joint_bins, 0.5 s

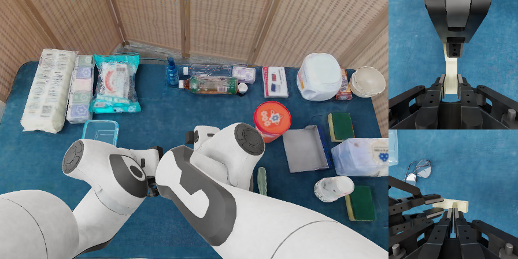R joints 42 3 -12 -148 51 152 -66, 381 10 111, -5 39 -92, 10 -91 -39, 3. L joints 8 4 -30 -154 -71 155 83, 380 63 86, 5 -48 -87, -99 -11 0, 17. Camera 243 -12 844, 36 -1 -93, 3 -100 2

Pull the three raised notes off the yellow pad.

125 112 122 123 105 120 143 1 128 128 128 128 128 128 129 1
